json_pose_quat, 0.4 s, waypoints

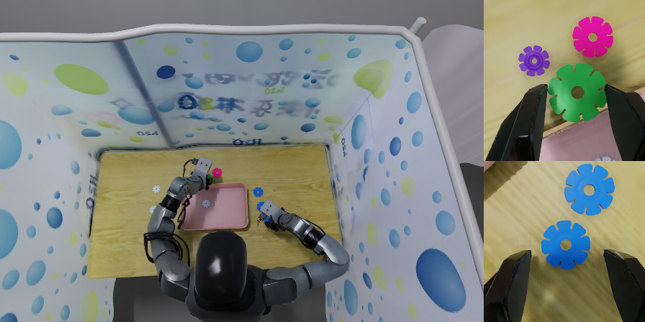R 232 -148 34, 25 33 -91, 79 -61 0, 50. L 374 114 62, 45 -18 -87, -35 -94 1, 39. Camera 44 -23 1134, 36 0 -93, 4 -100 2
{"right": {"position": [0.232, -0.148, 0.034], "rotation": [0.096, -0.876, -0.432, -0.189], "gripper": 0.050}, "left": {"position": [0.374, 0.114, 0.062], "rotation": [0.052, 0.952, -0.172, 0.247], "gripper": 0.039}}

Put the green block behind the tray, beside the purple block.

{"right": {"rotation": [0.096, -0.877, -0.431, -0.189]}, "left": {"position": [0.387, 0.146, 0.056], "rotation": [0.040, 0.954, -0.161, 0.249], "gripper": 0.028}}
